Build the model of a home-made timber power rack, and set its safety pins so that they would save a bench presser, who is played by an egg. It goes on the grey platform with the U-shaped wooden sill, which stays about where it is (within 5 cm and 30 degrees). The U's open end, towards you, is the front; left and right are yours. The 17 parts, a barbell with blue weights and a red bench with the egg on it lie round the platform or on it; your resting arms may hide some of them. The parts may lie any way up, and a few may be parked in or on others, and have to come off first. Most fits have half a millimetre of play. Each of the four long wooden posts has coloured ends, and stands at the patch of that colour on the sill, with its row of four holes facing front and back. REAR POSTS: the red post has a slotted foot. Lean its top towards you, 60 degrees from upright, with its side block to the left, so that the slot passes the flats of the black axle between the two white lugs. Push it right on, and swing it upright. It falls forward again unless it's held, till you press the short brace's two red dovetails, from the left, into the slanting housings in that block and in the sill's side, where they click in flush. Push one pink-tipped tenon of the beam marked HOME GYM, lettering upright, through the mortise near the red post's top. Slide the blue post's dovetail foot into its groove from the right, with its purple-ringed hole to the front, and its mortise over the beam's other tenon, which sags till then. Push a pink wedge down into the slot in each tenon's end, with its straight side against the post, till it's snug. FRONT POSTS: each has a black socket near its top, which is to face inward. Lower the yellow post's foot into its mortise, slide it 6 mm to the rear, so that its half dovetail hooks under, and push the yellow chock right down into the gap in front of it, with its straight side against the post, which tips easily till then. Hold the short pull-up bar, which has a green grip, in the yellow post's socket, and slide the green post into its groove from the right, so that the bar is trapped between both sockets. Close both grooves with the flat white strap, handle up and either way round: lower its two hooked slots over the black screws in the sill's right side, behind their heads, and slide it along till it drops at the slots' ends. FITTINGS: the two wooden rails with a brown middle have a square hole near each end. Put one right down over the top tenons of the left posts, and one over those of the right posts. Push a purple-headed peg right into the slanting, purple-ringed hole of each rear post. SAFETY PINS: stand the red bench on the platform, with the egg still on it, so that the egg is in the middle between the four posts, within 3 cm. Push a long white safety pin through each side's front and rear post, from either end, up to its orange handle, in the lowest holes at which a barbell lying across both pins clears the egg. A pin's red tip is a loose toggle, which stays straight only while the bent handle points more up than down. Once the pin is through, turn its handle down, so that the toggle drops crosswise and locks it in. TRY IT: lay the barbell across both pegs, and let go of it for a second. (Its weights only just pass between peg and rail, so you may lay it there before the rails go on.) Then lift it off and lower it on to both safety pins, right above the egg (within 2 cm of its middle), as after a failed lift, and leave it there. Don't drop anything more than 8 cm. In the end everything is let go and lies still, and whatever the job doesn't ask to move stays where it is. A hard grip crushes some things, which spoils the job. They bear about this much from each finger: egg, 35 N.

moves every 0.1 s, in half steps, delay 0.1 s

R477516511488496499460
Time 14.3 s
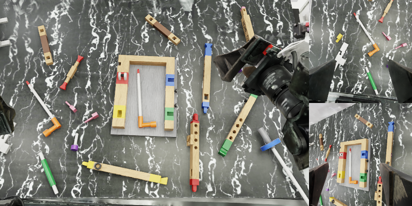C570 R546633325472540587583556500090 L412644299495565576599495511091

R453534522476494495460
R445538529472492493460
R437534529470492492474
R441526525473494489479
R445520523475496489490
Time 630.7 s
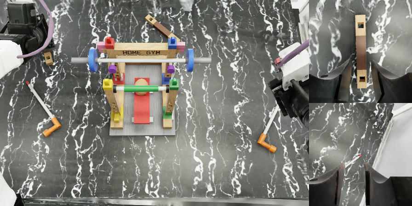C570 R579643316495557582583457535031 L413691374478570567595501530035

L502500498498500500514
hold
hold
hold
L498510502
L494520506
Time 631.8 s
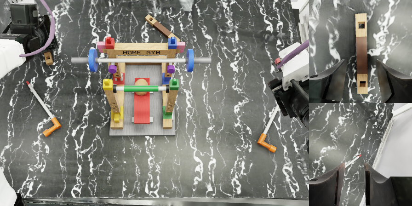C570 R579643316495557582583457535031 L412695375477572565595502531049

L497510518
L497514518
L495518516
L495516514
L495512512
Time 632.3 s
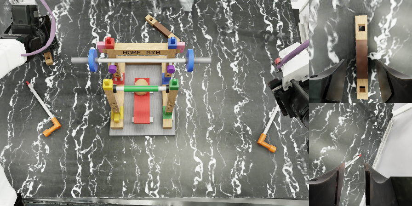C570 R579643316495557582583457535031 L412698376477572565595502532049

L497506510
L499502510
L499502510
L498502508
L500502504
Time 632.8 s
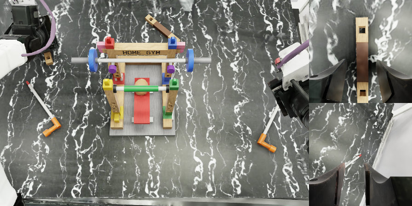C570 R579643316495557582583457535031 L411698377477571566595501532049

hold
hold
L504502500
L502502498
hold
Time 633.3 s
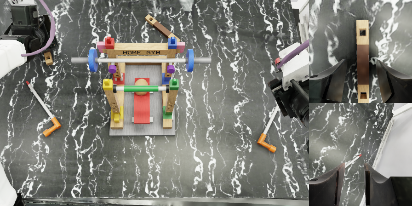C570 R579644316495557582583457535031 L411698378477571567595501531049

hold
hold
hold
L500502498500500500460
L500502498500500500460
L500502498500500500470
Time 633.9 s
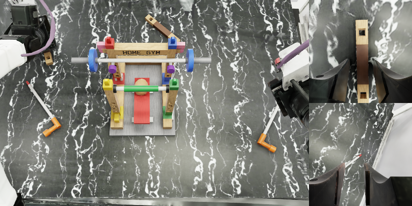C570 R579644316495557582583457535031 L411698378477571567595501531020

L500502498500500500489
L500502498500500500489
L500502498500500500489
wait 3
L500504496
L500504496
L500502496
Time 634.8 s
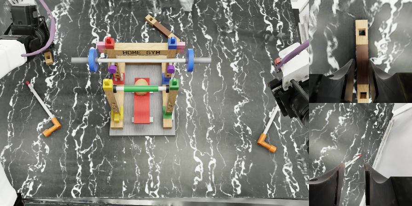C570 R579644316495557582583457535031 L411698378477570568595501531020

L500502496
L500502496
L500502496
L500502496
L500502496
L500502496
L500502496
L500482498
L500462500
L506436498498502502490
L510410495
L529374482497504512490
L547340480501504520490
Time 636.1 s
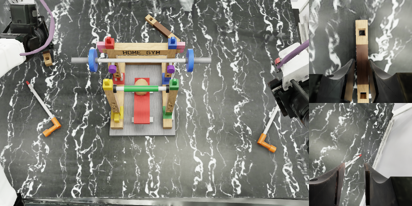C570 R579644316495557582583457535031 L412693375477574564595504530020

L543356488505504518490
L555352479507506520490
L550360467503504522490
L556358451503502522490
L563342449507504520490
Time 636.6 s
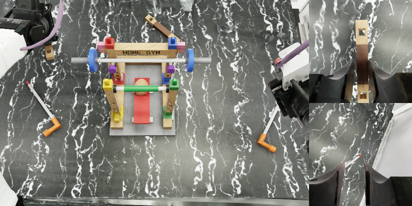C570 R579644316495557582583457535031 L422675371474572565596512525020

L548368462511502513490
L544366460512502507490
L544370454512500503490
L557364443512502499490
L577348436516504493490
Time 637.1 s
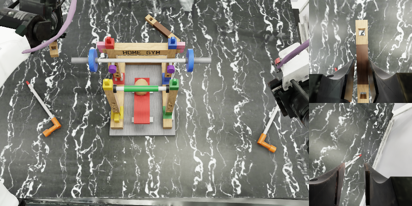C570 R579644316495557582583457535031 L434657363475569568597517518020

L560374451516502493490
L555380445515500487490
L555392437511500485490
L561402431507502484490
L571400430509504484490
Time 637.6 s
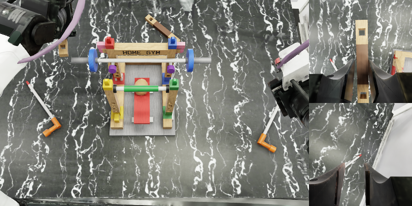C570 R579644316495557582583457535031 L448641353485567573599510512020

L567404431509504482490
L542424450507500486490
L539436448505500486490
L545442444503502486490
L561442433503504486490
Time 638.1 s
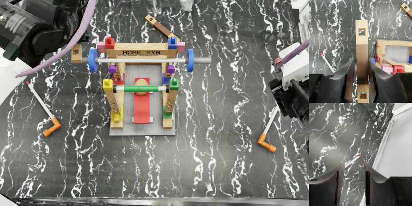C570 R579644316495557582583457535031 L459633344493568573600503507020

L551440445505504486490
L543446448505502488490
L532456454504500492490
L532462454502500494490
L532464456504500494490
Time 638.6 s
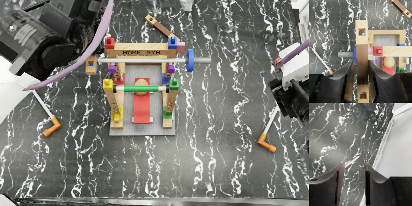C570 R579644316495557582583457535031 L469630336500570572600499501020

L524464465506498496490
L513474475506496498490
L507476480506494498490
L505478484506494500490
L503482484506494500490
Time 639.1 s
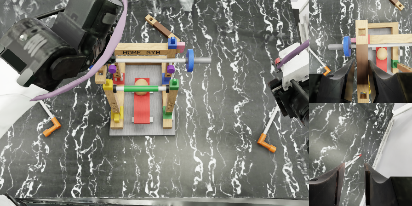C570 R579644316495557582583457535031 L474630331503570571600498498020

L503486484506494500490
L503488484504494502490
L499488486504494502490
L497482490506494500490
L494482494506494500490
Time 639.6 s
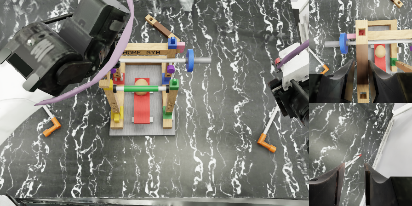C570 R579644316495557582583457535031 L476631329503571571600499497020

L492482494506494500490
L494482494506494500490
L494480494506494500490
L494480494506494500490
L494482494504496500490
L496482496
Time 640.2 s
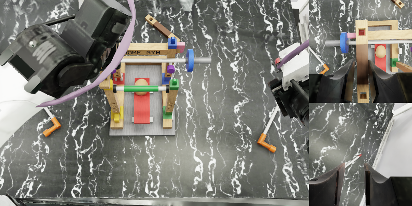C570 R579644316495557582583457535031 L476631329500570571600500500020

L498486500
L500488502
L502494502
hold
hold
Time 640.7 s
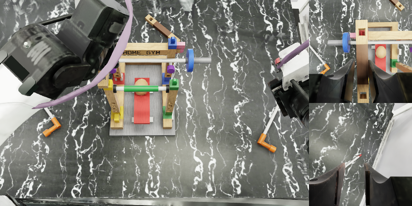C570 R579644316495557582583457535031 L475629329500569572600499501020

hold
L504506502
L504514504498502502490
L506520506
L508524508496502504490
L508528508494502504490
L508530508494502504490
L510530509494502504490
L510532509494502506490
L510532509494502506490
L510532509494502504490
L508534506496502504490
L506536504
L506538502
L504532500
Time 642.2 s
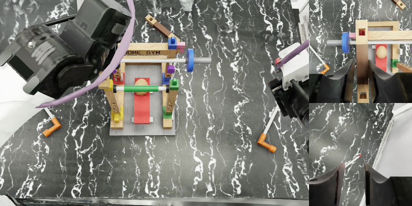C570 R579644316495557582583457535031 L475632329499570571600501501020

L504520502
L502514500
L500510500
L500510500
L500508500
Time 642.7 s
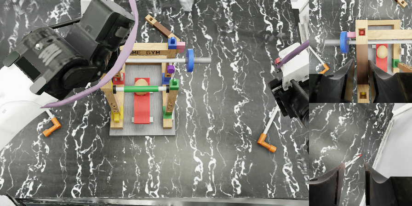C570 R579644316495557582583457535031 L476634329499570571600501500020

L500506500
hold
hold
hold
hold
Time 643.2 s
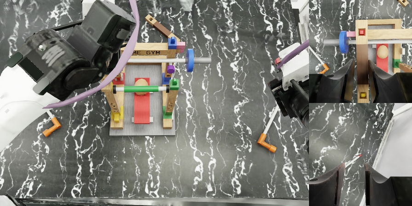C570 R579644316495557582583457535031 L476634329499570571600501500020

hold
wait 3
L500506498
L498512498498502502490
L498516498
L498516498
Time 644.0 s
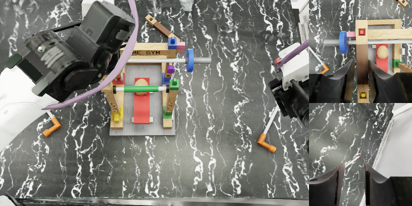C570 R579644316495557582583457535031 L476635329499570571600502500020

L500512498
L498508496
L498508496
L498508496
L498508496
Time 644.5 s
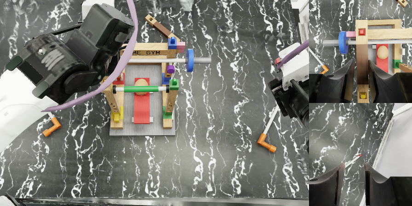C570 R579644316495557582583457535031 L476636329500570572600501500020

L498508498
L500508498
L500508498
L498508498
L500508498
L498508498
L500508498
L500508498
R487494527496496504519 L500504498498500502527
R475490553494492506519 L500502498498500500527
R464482578495488510514 L500498500500500500523
R456472588497486512500 L504498502
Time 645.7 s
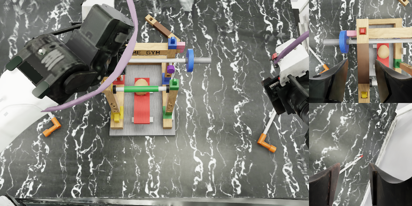C570 R577646322492561579583460540050 L475636329499570571600502500045

R454466588501488514500 L504496504
R452468589501488514500 L504496504
R446480585499486514500 L504496504
R444488585497486514500 L504496504
R442492583497486514500 L504496504
